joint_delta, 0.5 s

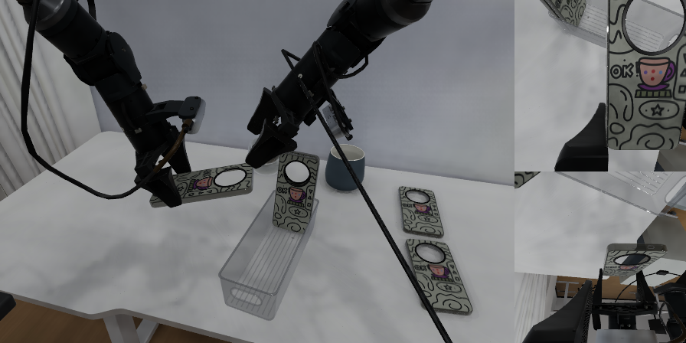R joints 31 118 -88 42 56 86, 321 34 255, -13 60 -79, -97 -24 -2, 98. L joints -13 101 -47 -34 34 88, 283 155 182, 7 -36 -93, -97 -24 2, 80. Camera -158 -91 516, 82 21 -54, 25 -97 0

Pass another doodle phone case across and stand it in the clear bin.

R499503500507506502500 L503490494502507502489
